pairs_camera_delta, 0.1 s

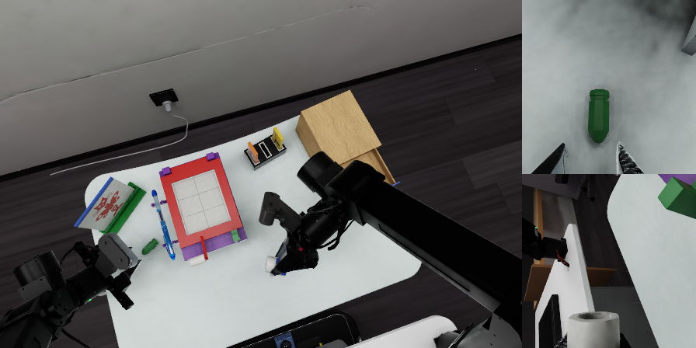R 32 166 608, -65 72 27, 9 -28 96, 28. L -284 184 736, 45 -26 85, 70 70 -15, 33. Camera 807, 1 -23 -97

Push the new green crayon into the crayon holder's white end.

R: position x=+0 y=-1 z=+0 rotation rx=-0.2 ry=-0.2 rz=+0.0 grip=-11 | L: position x=+1 y=+0 z=+1 rotation rx=-0.1 ry=+0.1 rz=+0.0 grip=+1
